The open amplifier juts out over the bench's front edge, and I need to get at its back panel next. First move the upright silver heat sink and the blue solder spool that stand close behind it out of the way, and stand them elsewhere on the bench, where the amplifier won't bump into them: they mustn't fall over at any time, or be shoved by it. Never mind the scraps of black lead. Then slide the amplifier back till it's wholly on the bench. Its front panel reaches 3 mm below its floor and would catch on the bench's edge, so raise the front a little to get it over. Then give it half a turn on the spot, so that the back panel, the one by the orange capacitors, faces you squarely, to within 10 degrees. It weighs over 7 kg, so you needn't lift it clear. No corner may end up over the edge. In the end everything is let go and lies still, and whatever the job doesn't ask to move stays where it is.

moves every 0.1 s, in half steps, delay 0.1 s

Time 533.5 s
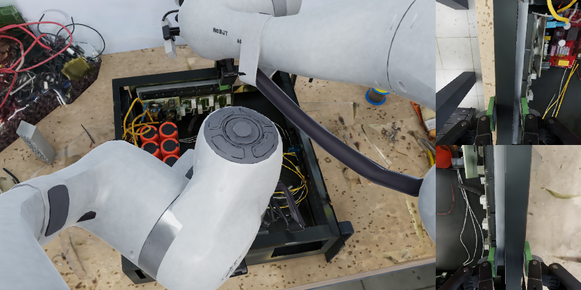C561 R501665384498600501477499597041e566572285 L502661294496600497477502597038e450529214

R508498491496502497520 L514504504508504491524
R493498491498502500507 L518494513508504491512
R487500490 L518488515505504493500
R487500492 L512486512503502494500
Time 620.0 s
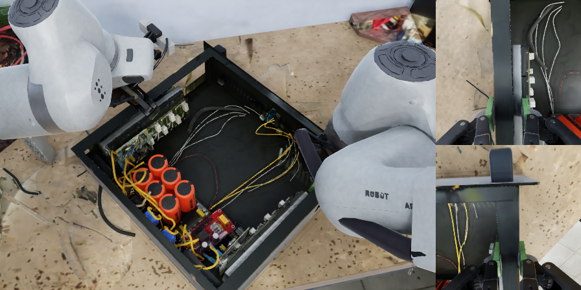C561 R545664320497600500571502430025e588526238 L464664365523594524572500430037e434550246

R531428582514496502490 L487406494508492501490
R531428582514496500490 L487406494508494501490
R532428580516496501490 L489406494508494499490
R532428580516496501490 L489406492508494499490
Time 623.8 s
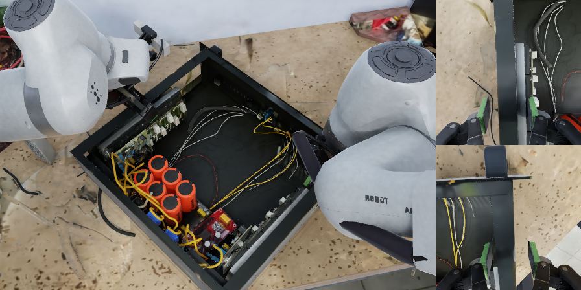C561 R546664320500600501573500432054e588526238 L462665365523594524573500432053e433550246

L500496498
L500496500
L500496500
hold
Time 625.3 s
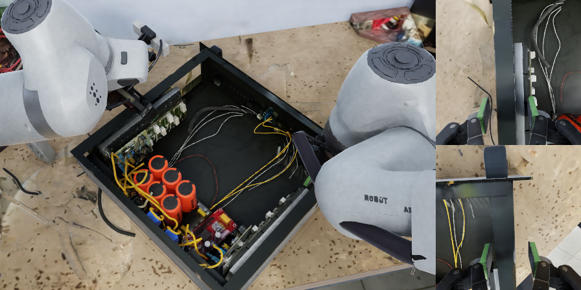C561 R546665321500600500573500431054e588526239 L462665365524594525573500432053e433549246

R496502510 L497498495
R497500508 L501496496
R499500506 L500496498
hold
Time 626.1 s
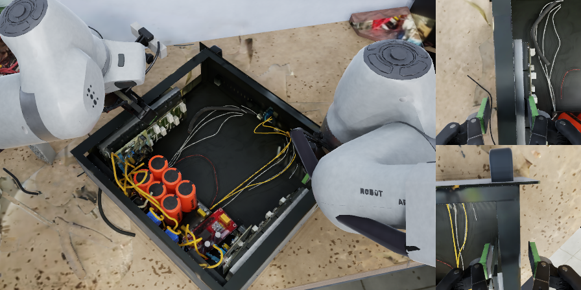C561 R546666322500600500573500431054e588526240 L462665364524594525573499431053e432549245

hold
hold
R502498498500500500460 L500500500500500500460
R502498498500500500460 L500500500500500500460
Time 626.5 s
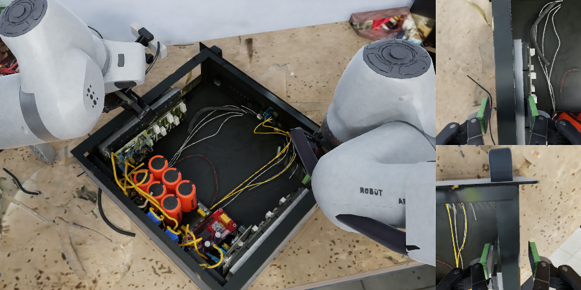C561 R546666322500600500573500431053e588526240 L462665364524594525573499431053e432549245

R502498498500500500460 L500500500500500500460
R502498498500500500465 L497500504502500500463
R502498500500500502475 L495500503502500500463
R502498500500500502475 L495500503502500500463
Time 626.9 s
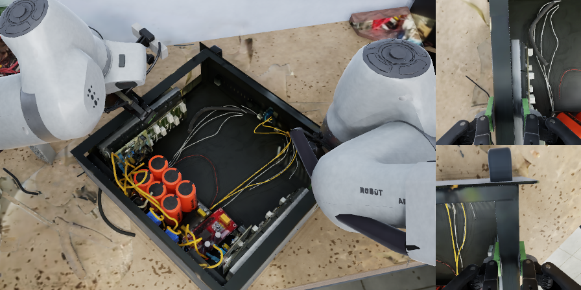C561 R546666322500600499573499431024e588526240 L463665364524594524573499431037e432549245

R502498500500500502475 L495500503
L495500503
L495500503
L495500503
L495500503
L495500503
L495500503
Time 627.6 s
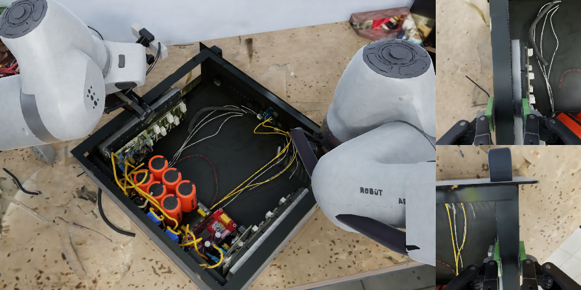C561 R546666322500600499573499432024e588526240 L463665364525594525573499431037e432549245

L495500503
L495500503
L495500503
L495500503
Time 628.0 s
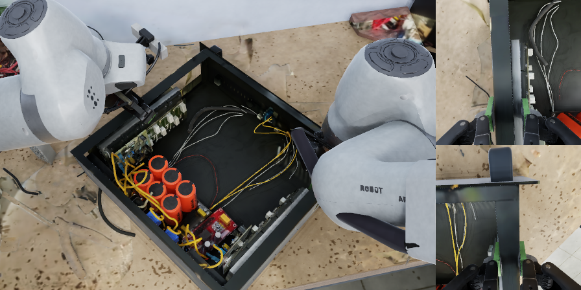C561 R546666322500600499573500432024e588526241 L463665364525594525573499431037e432549245

L495500503
L495500503
L495500503
L495500503
L495500503
L495502503
L495500503
R502494502 L499494504502498502490
R502490502 L501488506
R499484504502500500490 L503480509
R499480506 L502474511503496505490
R500476510 L502468511
R502470512504500501490 L500462512503496505490
R503466517 L500456512503496505490
R503460519 L500450512503496505490
R505456521506502501490 L498444514505496505490
R506450525508502501490 L498438514505496505490
R508446528508502501490 L496432514505496505490
R509442532508502501490 L496426514505496505490
R511436534510502502490 L496420515505496505490
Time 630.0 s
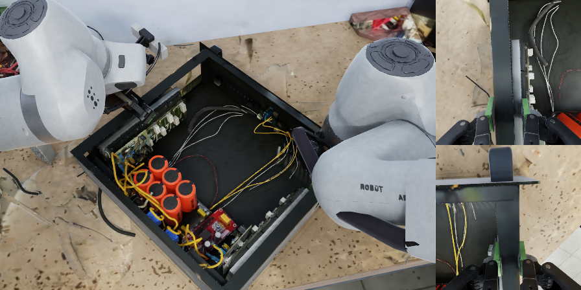C561 R546666322499600499573500432024e588526241 L463665364525594525573499431037e432549245

R510432536510502502490 L494414515505496505490
R512426540510502502490 L494408515507496505490
R513422543512502502490 L494402515507496505490
R515422545512502502490 L492404513507496505490
R517422545512502502490 L490404511505496505490
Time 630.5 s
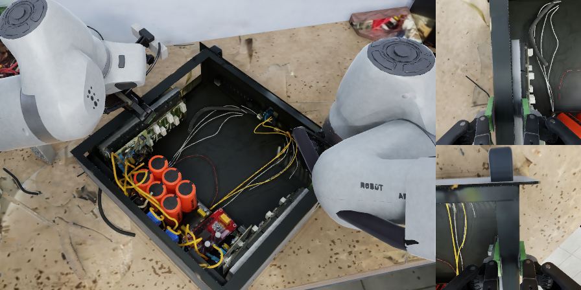C561 R546666322499600499573500432024e588526241 L463665364525594525573499431037e432549245

R519422548512502502490 L489406508505496505490
R521422548512502500490 L489406506505496505490
R523422548512502500490 L489406504505496505490
R523422548512502500490 L489406502505496505490
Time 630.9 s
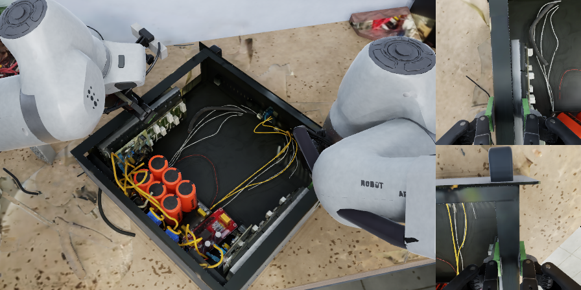C561 R546666322498600499574500432024e588526241 L462664364525594525573499431037e432549245

R525424548512502500490 L489408502505496505490
R524424550512502500490 L490408500505496505490
R524424550512504500490 L490408498505496505490
R526424551512504500490 L490408496505496505490
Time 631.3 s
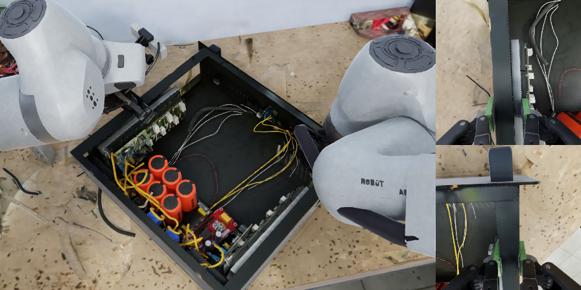C561 R546665323498600499574500433024e588527241 L462664364524594525573499431037e432548245

R526426551512502500490 L491408494505496505490
R528426551512502500490 L489408492505494505490
R528426553512502500490 L489410492503494505490
R530428553512500500490 L489410490503492505490
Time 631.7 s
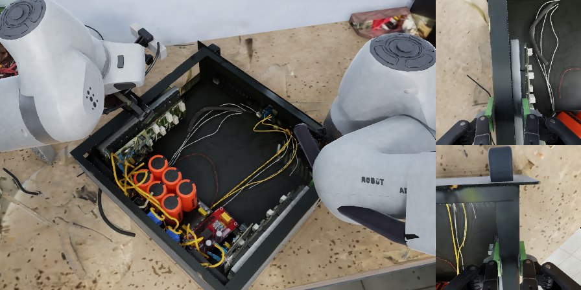C561 R546665323498600499574501433024e588527241 L462664363524594525573500431037e432548245

R530428553512500500490 L490410488503492505490
R530428553512500500490 L490410488503492505490
R530430553510500500490 L490412486503492505490
R530430551510500500490 L492412487503492505490
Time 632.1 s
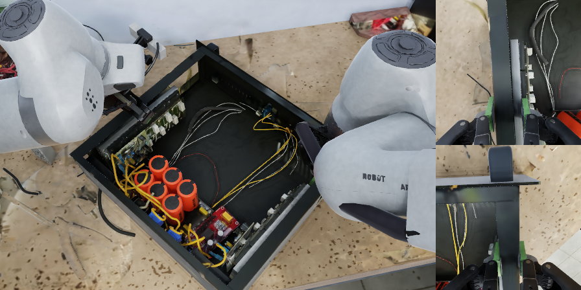C561 R546664324498600499575501434025e588527241 L462664363524594526573500432037e432548244

R530432551510500500490 L492412487503490505490
R530432551510500500490 L492414485503490505490
R530434551510500500490 L492414485501490504490
R530434551510500500490 L492414485501490504490
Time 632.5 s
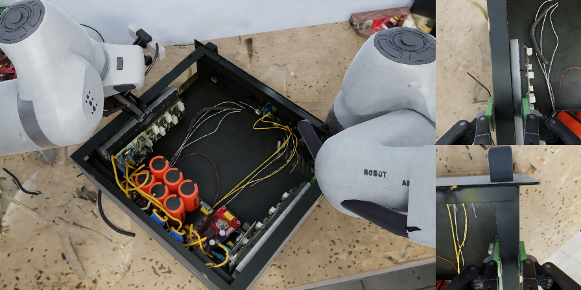C561 R547664324498600499576501435025e588527241 L462663362523593527574500433037e432547244

R530436551510500500490 L492414485501490504490
R530436551510500500490 L493416483501490504490
R530436551510498500490 L493416483501490504490
R530436551510498500490 L493416483501490504490
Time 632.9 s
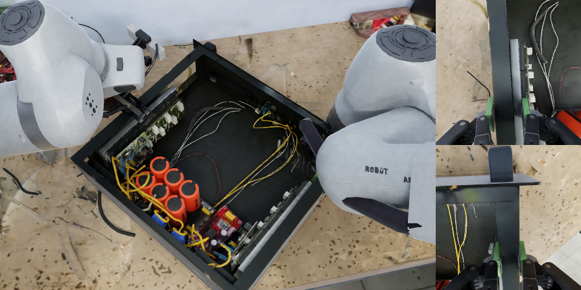C561 R547664325498600499577501436025e588527241 L462663362523594527575500434037e432547243

R530438551510498500490 L493416481502490502490
R500500500500500500490 L500500500500500500490
R500500500 L500500500
R495498491 L500498510
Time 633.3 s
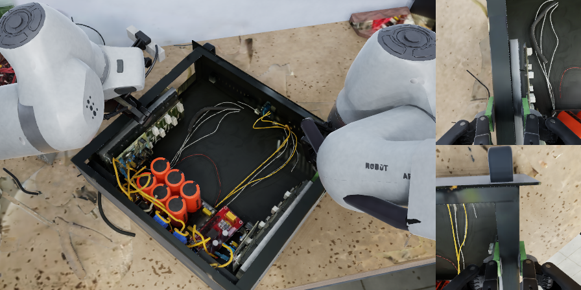C561 R548665326497600498578501437025e588527242 L462664362523593528576501435037e432546243

R487488482 L497492508
R487486482 L497492518
R487486482 L497492518
R487486482502500500529 L497492518498500500517
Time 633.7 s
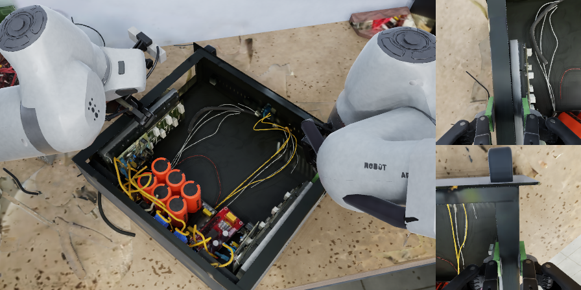C561 R548666326497600498577501437025e588527242 L462664362523593528576501434037e432547243

R487486482502500500529 L497492518498500500517
R487486482502500500529 L497492518498500500517
R487490482500500500520 L500494514498500500512
R489498480498500498506 L509500508
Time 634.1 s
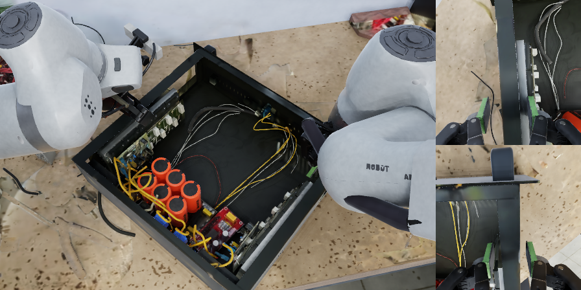C561 R547664325497600499578502437050e588527241 L460663363523593529576502435054e432547243

R492506487 L511500508
R495510495 L509500508
R496510501 L509502506
R497508506 L507504505
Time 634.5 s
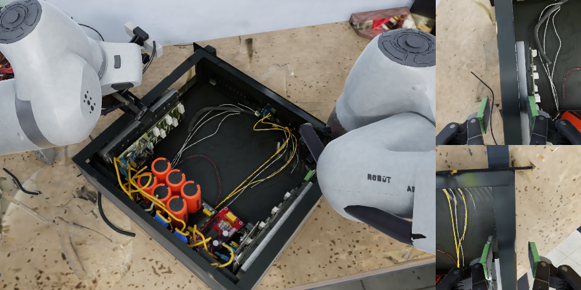C561 R546663323497600499577502437053e589526239 L461663363523593528575501434054e432547244

R499508506 L506504503
R499508508 L504506501
R499508508 L502506498
R503506509503498496500 L500506498496494501500
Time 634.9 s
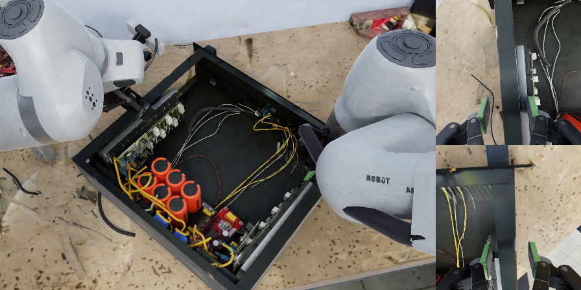C561 R546663322497600499577501437053e588526239 L461663364523593528575501434054e432548244

R503502509505498493500 L498508498494490501500
R503498509505498495500 L496506497494492501500
R500498510505498497500 L498506498494494501500
R502498511 L497504495
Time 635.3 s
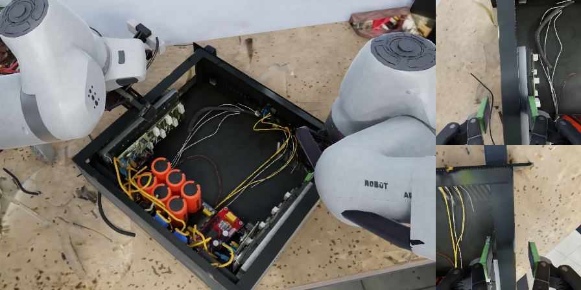C561 R546664322499600499577500437053e588526239 L462663365522594527577500436054e433548245

R504498511 L497504495
R504498511 L497504495
R502498511 L497502495
R501498506 L497502495
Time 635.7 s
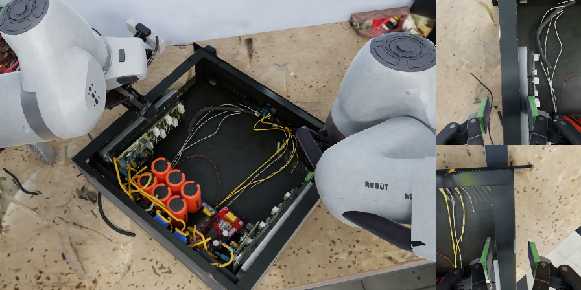C561 R547664322500600500578500437053e588526239 L462663365522594526578499437054e433548245

R499498504 L497502495
L498502498
hold
hold
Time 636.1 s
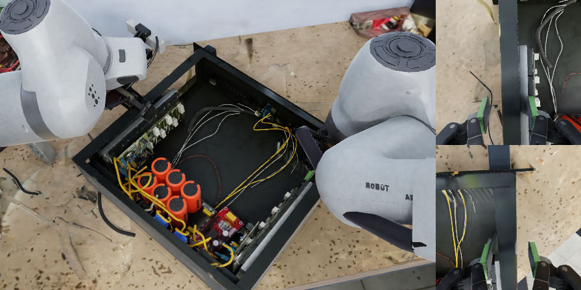C561 R547663323500600501578501437053e588526239 L461664364522594525578499437054e433548245

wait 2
R503504505 L501502494
R505506509498502498500 L500502490502502500500
R508510513 L500504486
R510512516 L501506482
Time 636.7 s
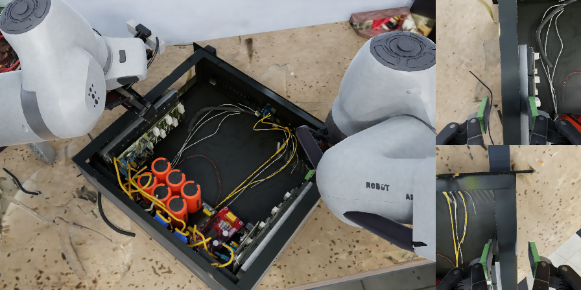C561 R547663324500600501578500437053e588526239 L461664364522594525578499437054e433548245

R508514513 L501506480
R507512509 L503502484
R503508507 L504498488
R503504505 L504496490506502501500
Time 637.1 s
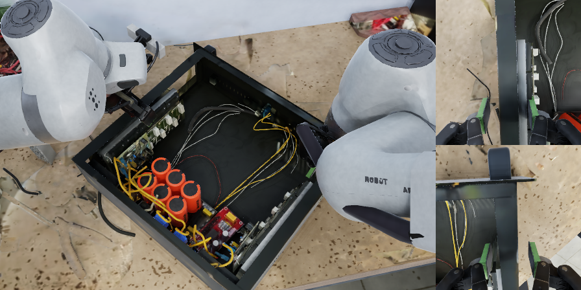C561 R548665325501600500577500437053e588527241 L461665363521595524578498437054e433548245

R503502505 L503494492506502501500
R504502503 L504494490506502501500
R504502503 L504494490
R504502503 L504492488
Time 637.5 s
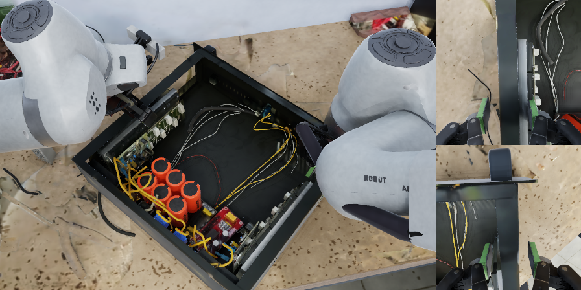C561 R548665325501600500577500436053e588527242 L461666363521594526578500437054e433548245

L504490490
L503490492
L501492496
hold
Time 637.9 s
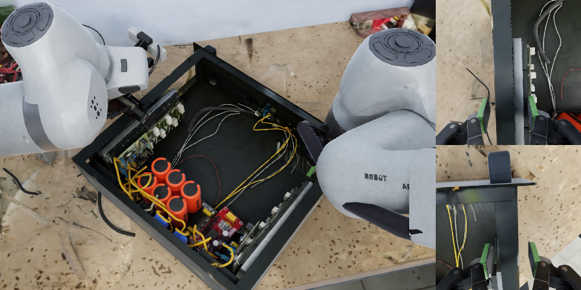C561 R548665326501600500577500436053e588527242 L461665362521594526577501437054e434547244

hold
L500504502
L499504504
L499504504
L499504504
L501504504
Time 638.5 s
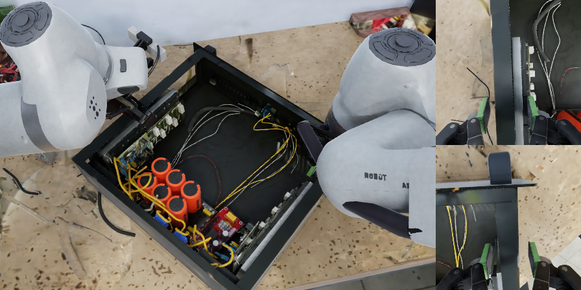C561 R548665326501600500577499436053e588527242 L461664361521594526577501436054e434546243

L502504502
L504504503
L504504503
R500500498500502500460 L504504503500500498460
R500500498500502500460 L501504504500500498460
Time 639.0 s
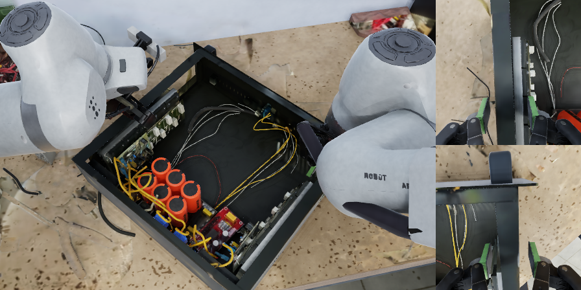C561 R548665326501600500577499437053e588527242 L461664361521594526577501436053e434546243

R498500498500502500460 L501502504500500498460
R498500498500502500465 L499500506500498498463
R501498496500502500475 L499500506500498500463
R501498496500502500475 L499500506500498500463
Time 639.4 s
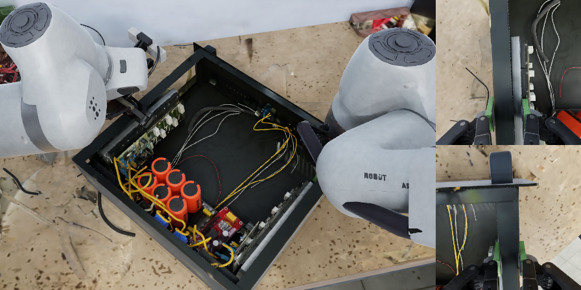C561 R548665326501600500577500437025e588527242 L461665361521594526577500436037e433547243

R501498496500502500475 L499500506
R501498496 L499500506
R501498496 L499500506
R501498496 L499500506
R501498496 L499500506
R501498496 L499500506
R501498496 L499500506
R501498496 L499500506
R501498496 L499500506
R501498496 L499500506
R501498496 L499500506
R501498496 L499500506
R501498496 L499500506
R501498496 L499500506
R501498496 L499500506
R501498496 L499500506
R501498496 L499500506
R501498496 L499500506
R500492498500502502490 L501496506500498498490
R500486502 L505490507
R497478504 L504484511
R497472506499502504490 L504476513
R498464510 L504470513502496498490
R498458512 L502464512
R499452516501502506490 L502456512
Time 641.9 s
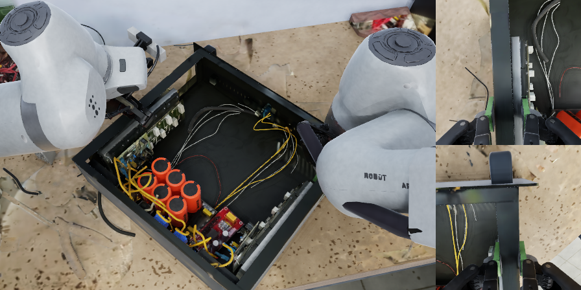C561 R548665326501600500577500437025e588527242 L461665361521594526577500436037e433547243

R501444520501502506490 L500450514
R500438524503500507490 L500444514
R502432529503500507490 L498436514
R503424533505500507490 L498430514506496501490
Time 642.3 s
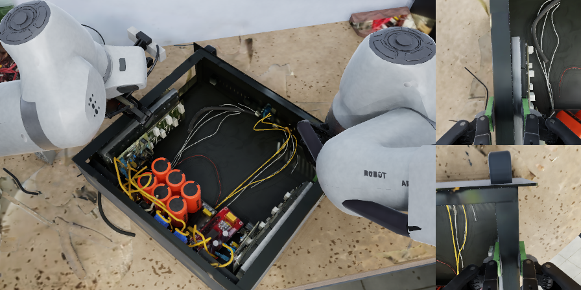C561 R548665326500600499577499436025e588527242 L461665361522594525577499437037e433547243

R504418537505500507490 L496424515506496501490
R506418539507498507490 L494424513506496501490
R508418542507498507490 L492424511506496501490
R500500500500500500490 L500500500500500500490
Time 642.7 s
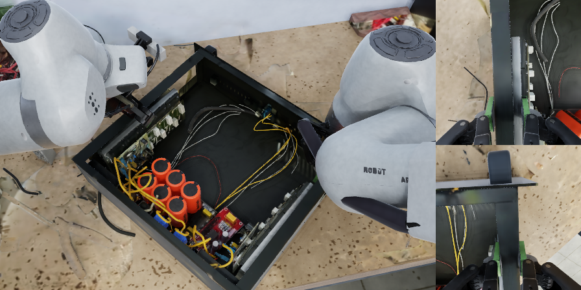C561 R548665325500600498576499436025e588527242 L462665361522595524577498436036e433547244

hold
R493500493
R493500493
R493500493500500500529 L500500500500500500517
R493500493500500500529 L500500500500500500517
R493500493500500500529 L500500500500500500517
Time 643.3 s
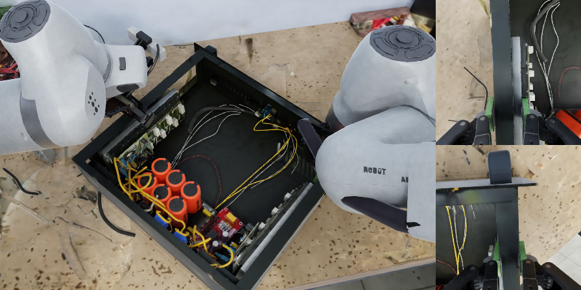C561 R548665325500600498576499435029e588527242 L462664361522594524577498437039e433547244

R494500497500498500519 L500500500500500500512
R498498500502498500506 L501500494
L501498492
L501498492
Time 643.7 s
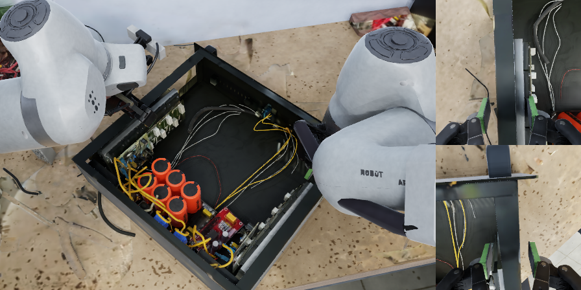C561 R547665324500600498576498435054e588527242 L461665362522594525577498437053e433548244

L501498492
L501498492
L501498492
L501498492
L501498492
R502502500502496500500 L503496496502500500500
R502502498504496501500 L502496500504500501500
